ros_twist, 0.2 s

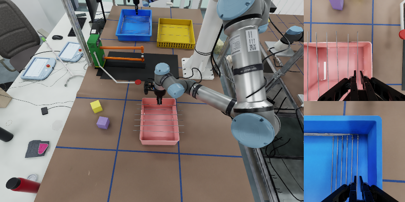R 626 -879 62, 0 0 -100, 2 -100 0, 14. L 345 499 139, 1 -1 -100, 1 -100 1, 17. Camera 386 1100 1007, 1 -58 -82, -100 -4 2

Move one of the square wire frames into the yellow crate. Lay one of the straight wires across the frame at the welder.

right_twist: {linear: {x: 0.000, y: 0.000, z: -0.046}, angular: {x: 0.00, y: 0.00, z: 0.00}}
right_gripper: {position: 0.014}
left_twist: {linear: {x: -0.002, y: -0.002, z: -0.053}, angular: {x: 0.00, y: 0.00, z: 0.00}}
left_gripper: {position: 0.017}
